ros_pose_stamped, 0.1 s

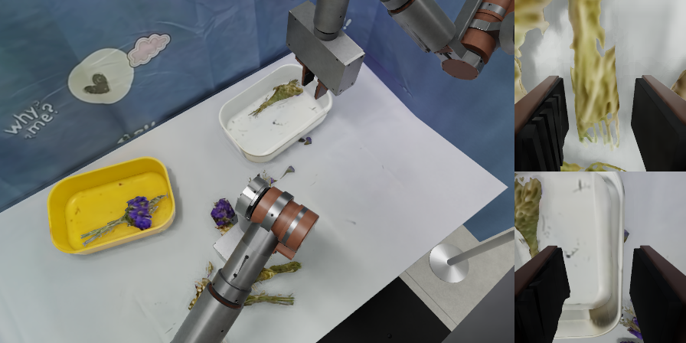R 464 -196 159, -1 1 -100, -100 6 1, 31. L 320 76 26, 0 -1 -100, 6 -100 1, 30. Camera 176 190 809, 31 -26 -92, -64 -77 0
right_pose: {position: {x: 0.4641, y: -0.1964, z: 0.1592}, orientation: {x: 0.685, y: -0.728, z: -0.006, w: 0.000}}
right_gripper: {position: 0.0313}
left_pose: {position: {x: 0.3200, y: 0.0763, z: 0.0260}, orientation: {x: 0.999, y: 0.031, z: 0.001, w: 0.006}}
left_gripper: {position: 0.0300}

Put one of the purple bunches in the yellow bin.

right_pose: {position: {x: 0.4641, y: -0.1964, z: 0.1591}, orientation: {x: 0.686, y: -0.728, z: -0.006, w: 0.000}}
right_gripper: {position: 0.0312}
left_pose: {position: {x: 0.3187, y: 0.0789, z: 0.0209}, orientation: {x: 1.000, y: 0.030, z: 0.002, w: 0.006}}
left_gripper: {position: 0.0292}
